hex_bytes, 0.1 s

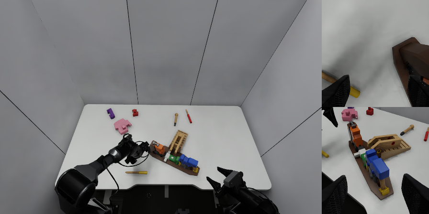R 257 753 235, -55 45 71, 79 0 61, 62. L -91 866 373, 16 96 25, 74 -28 61, 66. Camera 970, 2 77 63, 100 -2 0

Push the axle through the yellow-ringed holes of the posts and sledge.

80080080080080080060D80C79781F8367CD726551
